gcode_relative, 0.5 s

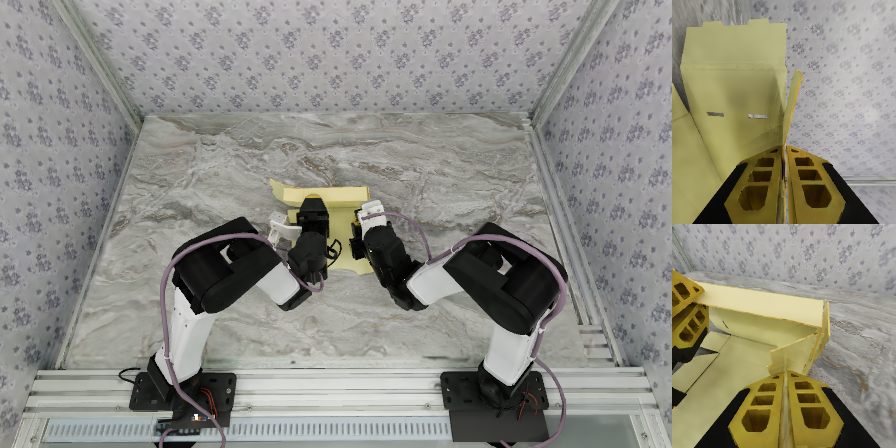R 355 -54 64, 88 29 -37, 32 -95 2, 0. L 391 52 108, 100 3 0, 0 -1 100, 1. Camera -112 -3 855, 50 1 -86, 0 -100 -1

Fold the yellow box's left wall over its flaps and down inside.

T1 G91 G1 X0.7 Y-1.0 Z-0.5 A0.0 B0.0 C0.1 S0.0
T2 G91 G1 X0.0 Y0.0 Z0.0 A0.0 B0.0 C0.0 S0.0
